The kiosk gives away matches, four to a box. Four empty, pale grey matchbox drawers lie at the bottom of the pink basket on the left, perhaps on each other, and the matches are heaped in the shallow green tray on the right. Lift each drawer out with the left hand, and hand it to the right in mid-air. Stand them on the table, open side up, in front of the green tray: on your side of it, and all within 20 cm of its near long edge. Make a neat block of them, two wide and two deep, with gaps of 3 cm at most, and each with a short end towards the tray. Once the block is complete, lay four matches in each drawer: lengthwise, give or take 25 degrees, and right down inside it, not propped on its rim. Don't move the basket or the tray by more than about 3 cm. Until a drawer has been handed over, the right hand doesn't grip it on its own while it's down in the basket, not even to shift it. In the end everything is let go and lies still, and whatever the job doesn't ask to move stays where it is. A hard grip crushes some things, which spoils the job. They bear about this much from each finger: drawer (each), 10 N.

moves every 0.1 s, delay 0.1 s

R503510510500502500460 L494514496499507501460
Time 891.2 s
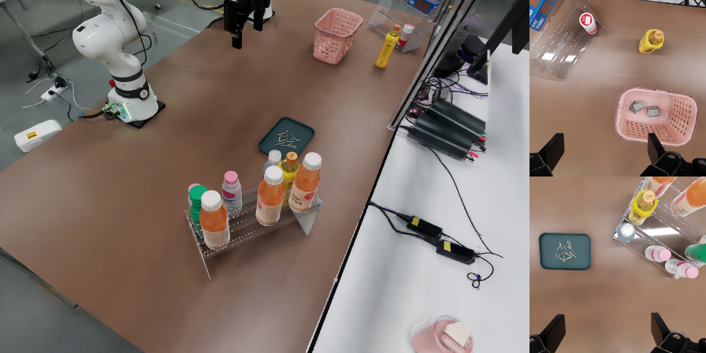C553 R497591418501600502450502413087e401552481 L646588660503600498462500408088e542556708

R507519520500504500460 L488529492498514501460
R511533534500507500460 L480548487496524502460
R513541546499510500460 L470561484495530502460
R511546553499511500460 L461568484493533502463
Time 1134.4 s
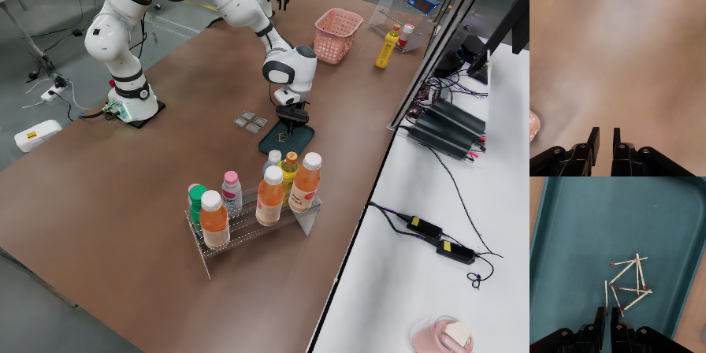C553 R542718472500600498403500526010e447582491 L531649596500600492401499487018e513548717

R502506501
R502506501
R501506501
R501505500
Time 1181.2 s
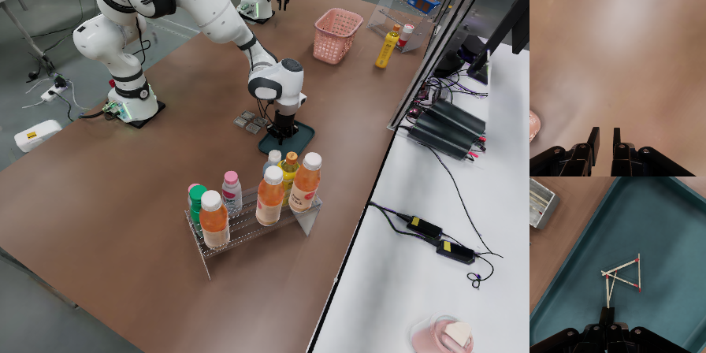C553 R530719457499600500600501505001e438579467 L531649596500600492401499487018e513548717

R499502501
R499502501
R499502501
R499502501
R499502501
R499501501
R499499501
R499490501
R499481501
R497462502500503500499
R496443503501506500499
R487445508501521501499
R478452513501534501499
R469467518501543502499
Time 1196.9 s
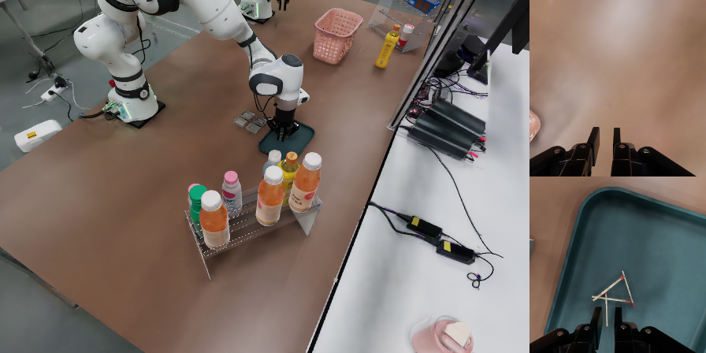C553 R531719463499600500597501478016e439578469 L531649596500600492401499487018e513548717

R497502502501500500484
R498502502
R498502502
R498502502
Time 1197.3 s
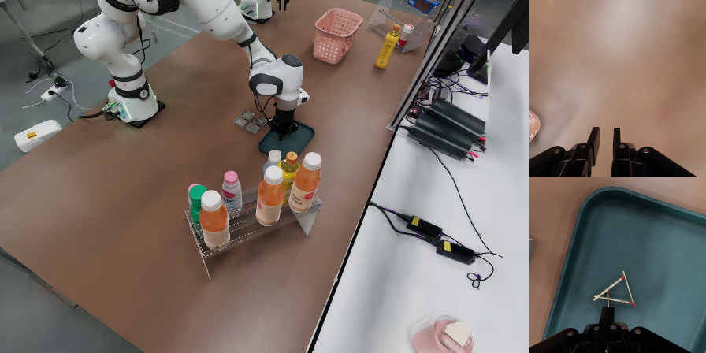C553 R531719463499600500598501478001e438578470 L531649596500600492401499487018e513548717

R498502502
R498502502
R498502502
R498502502
R498502502
R498500502
R498499502
R498490502
R498481502
R497462502501504500499
R496442503500507500499
R490443505500521501499
R484451508499535501499
R478466511499545501499
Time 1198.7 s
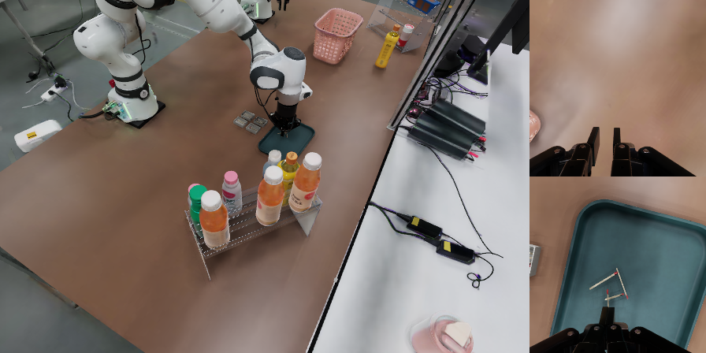C553 R532711463500600501595501468001e436575471 L531649596500600492401499487018e513548717

R473478513499549501499
R473484513499547501499
R476484511498545500499
R480483508498537499499
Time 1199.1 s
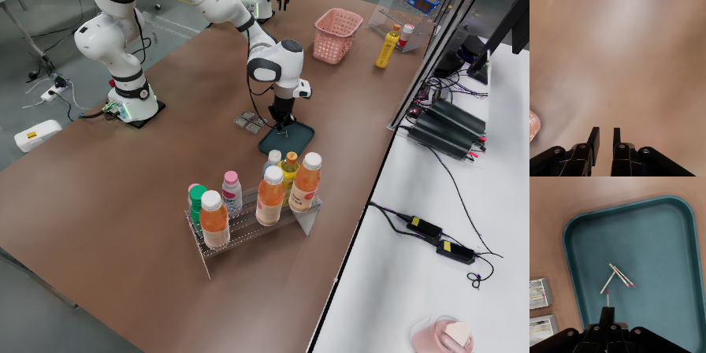C553 R528708466498600502571502429001e433571475 L531649596500600492401499487018e513548717

R482482507498531499499
R486482505499520499499
R488482503499513499499
R491482502499508498499
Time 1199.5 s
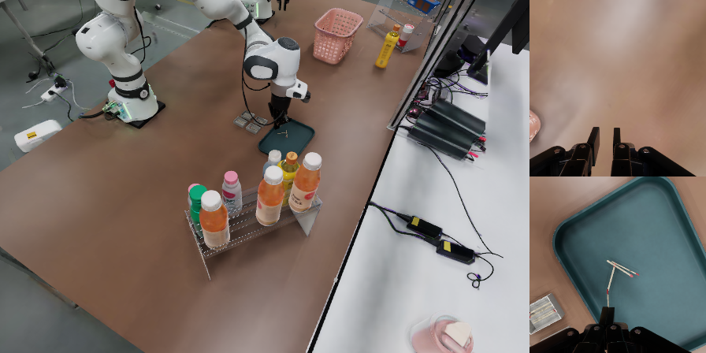C553 R526708468498600501550502414001e432569478 L531649596500600492401499487018e513548717

R491483502499506498499
R491483503499505498499
R491483504499504499499
R493483503499503499499
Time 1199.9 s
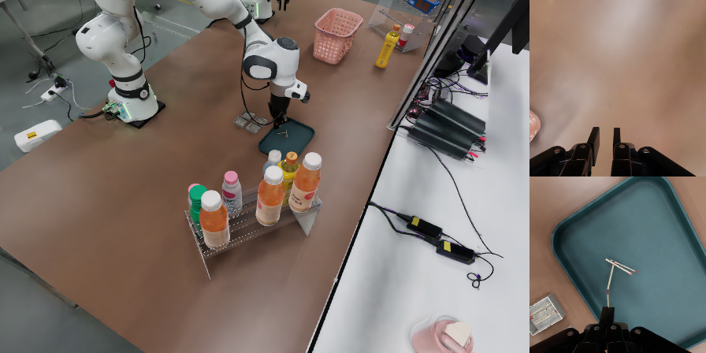C553 R525707468498600501547502412001e432569478 L531649596500600492401499487018e513548717

R496485502
R498489500
R499495499
hold
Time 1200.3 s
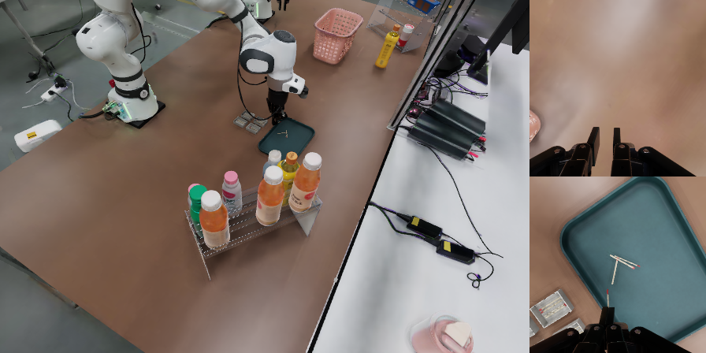C553 R523703468500600500545501411001e429566480 L531649596500600492401499487018e513548717

R502504499
R502504500
R503504500
R503504500
R503504500
R503504500
R503504500
